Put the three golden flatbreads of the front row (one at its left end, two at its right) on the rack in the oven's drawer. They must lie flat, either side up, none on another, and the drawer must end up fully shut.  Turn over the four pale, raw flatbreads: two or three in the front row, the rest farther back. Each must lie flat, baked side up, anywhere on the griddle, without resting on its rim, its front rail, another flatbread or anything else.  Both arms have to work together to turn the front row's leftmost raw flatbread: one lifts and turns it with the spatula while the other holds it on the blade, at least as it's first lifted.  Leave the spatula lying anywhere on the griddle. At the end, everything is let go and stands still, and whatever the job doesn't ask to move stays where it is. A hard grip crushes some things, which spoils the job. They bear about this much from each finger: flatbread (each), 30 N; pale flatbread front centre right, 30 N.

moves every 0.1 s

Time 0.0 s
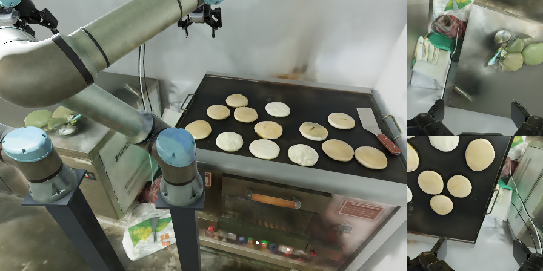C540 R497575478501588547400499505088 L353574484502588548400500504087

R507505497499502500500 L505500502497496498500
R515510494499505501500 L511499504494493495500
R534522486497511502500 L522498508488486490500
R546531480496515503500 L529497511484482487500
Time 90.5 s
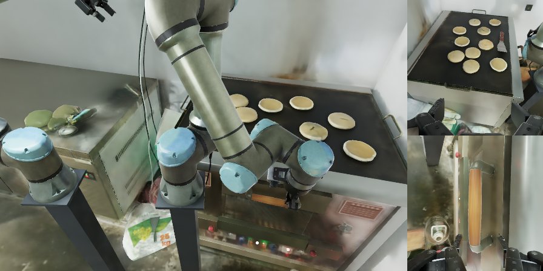C540 R569671373509594534525465590049 L409566507569572491488500401087

R498471489
R499488495
R500494496
hold
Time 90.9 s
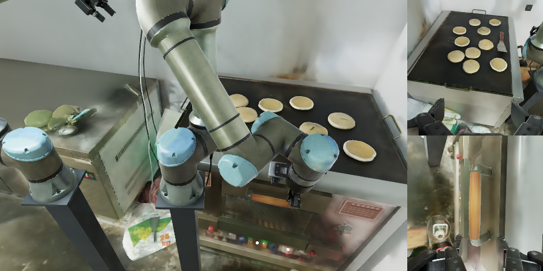C540 R569666371510594534525465590049 L409566507569572491488500401087

hold
hold
hold
hold
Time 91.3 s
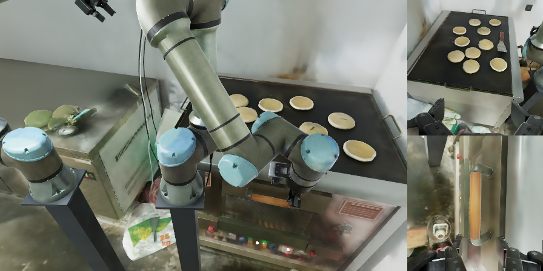C540 R569666371510594533525465590049 L409566507569572491488500401087

hold
hold
hold
hold
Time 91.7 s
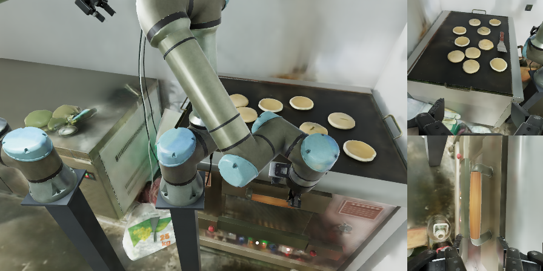C540 R569666371510594533525465590049 L409566507569572491488500401087

hold
hold
hold
hold
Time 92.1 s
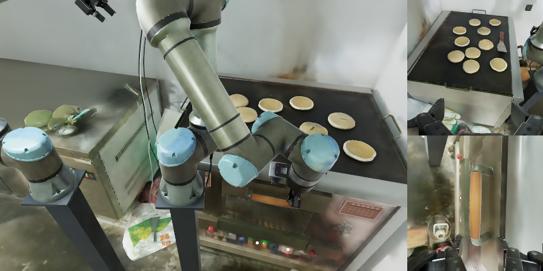C540 R569666371510594533525465590049 L409566507569572491488500401087

done
